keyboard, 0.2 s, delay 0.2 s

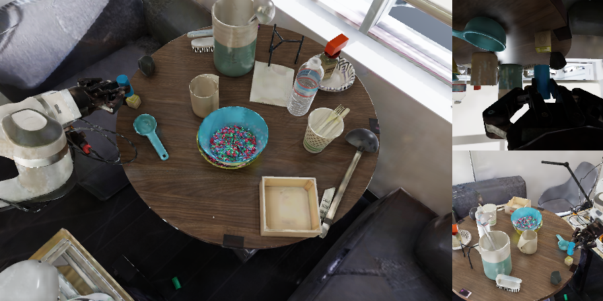R -274 632 503, 58 42 70, -77 0 64, 28. Camera 733, 1 90 44, 100 -1 0

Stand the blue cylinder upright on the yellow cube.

> d1 f1 w1 x28
